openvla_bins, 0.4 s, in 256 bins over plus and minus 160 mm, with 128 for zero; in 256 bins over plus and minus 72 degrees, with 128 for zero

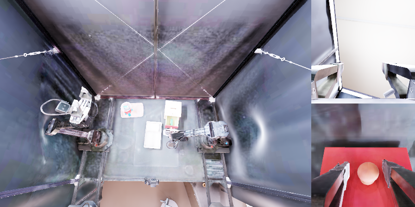R 142 236 1213, 5 1 100, -99 -9 5, 35. L -317 -33 566, 24 -61 -75, -7 76 -65, 64. Camera 1256, 1 -42 -91

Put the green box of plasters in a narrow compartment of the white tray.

127 123 105 128 128 128 144 128 128 128 128 128 128 255
